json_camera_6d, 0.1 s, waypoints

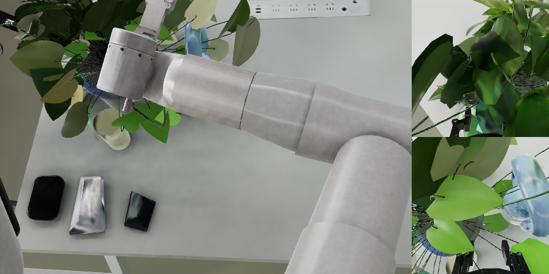R -100 -110 854, 1 -8 100, 96 30 1, 43. L -297 -193 927, 61 18 77, 71 32 -63, 45. Camera 857, -13 -46 -88
{"right": {"position": [-0.100, -0.110, 0.854], "rotation": [0.296, -0.952, -0.076, 0.955, 0.296, 0.013], "gripper": 0.043}, "left": {"position": [-0.297, -0.193, 0.927], "rotation": [0.358, -0.931, -0.067, 0.706, 0.317, -0.633], "gripper": 0.045}}

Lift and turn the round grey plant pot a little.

{"right": {"position": [-0.109, -0.133, 0.871], "rotation": [0.375, -0.921, -0.102, 0.918, 0.384, -0.095], "gripper": 0.042}, "left": {"position": [-0.273, -0.202, 0.933], "rotation": [0.334, -0.941, -0.053, 0.761, 0.302, -0.574], "gripper": 0.044}}
